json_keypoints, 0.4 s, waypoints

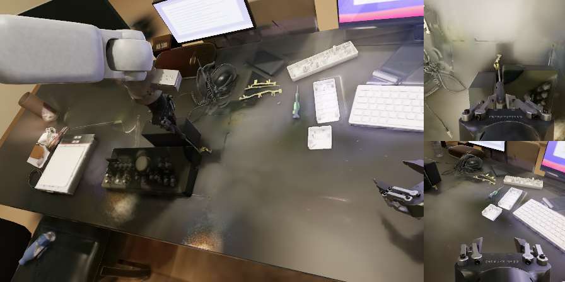R 397 -256 157, 61 48 -64, 62 -79 0, 61. L 508 273 161, 5 24 -97, -100 -2 -6, 19. Camera 146 -206 710, 44 48 -76, 23 -88 -41
{"right": {"points": [324.6, -312.7, 233.9, 372.3, -223.7, 157.5, 422.2, -287.3, 157.5]}, "left": {"points": [502.2, 244.9, 277.2, 488.8, 272.8, 159.7, 527.8, 273.7, 161.9]}}

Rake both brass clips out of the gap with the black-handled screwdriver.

{"right": {"points": [326.4, -313.0, 234.8, 373.2, -223.5, 158.3, 423.3, -287.5, 157.3]}, "left": {"points": [506.8, 252.7, 279.8, 503.1, 278.4, 162.2, 523.1, 278.9, 163.4]}}
